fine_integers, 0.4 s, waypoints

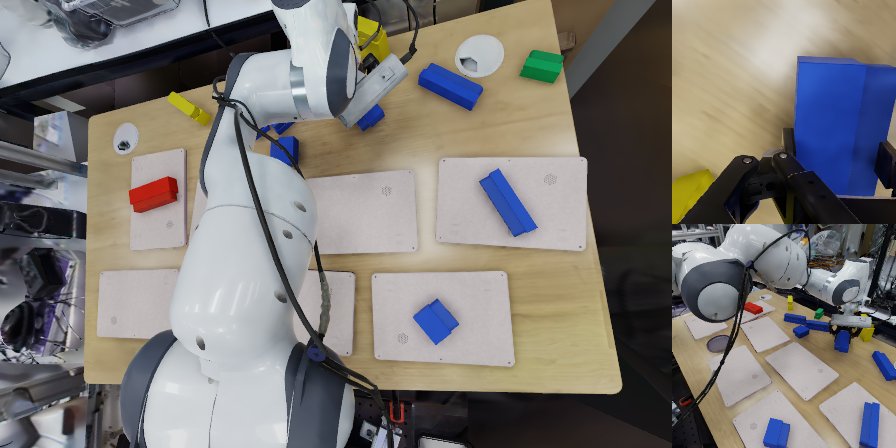R 793 -28 24, 4 0 -100, -66 75 -3, 55. Camera 459 -199 700, 9 28 -95, 7 -96 -28
79346,-2801,2393,-10948,29027,-219,5539

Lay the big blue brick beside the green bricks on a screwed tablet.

71275,-3011,7957,-11022,29070,-170,1554
